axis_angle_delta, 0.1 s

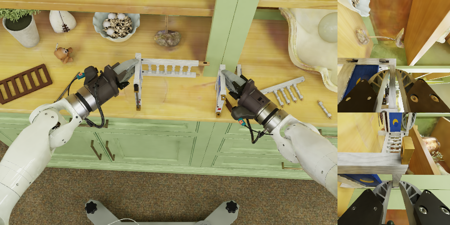R 606 -192 130, 73 68 -1, 1 0 100, 12. L 610 67 186, 66 -75 -2, 1 -1 100, 12. Camera 85 -26 1048, 40 0 -92, 0 -100 0

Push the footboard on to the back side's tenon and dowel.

right position: -0.3 1.2 2.8; rotation: 0.94 -0.33 -0.04 1.6; gripper: 0.0
left position: 0.0 0.0 0.0; rotation: -0.92 -0.40 0.02 0.1; gripper: 0.0
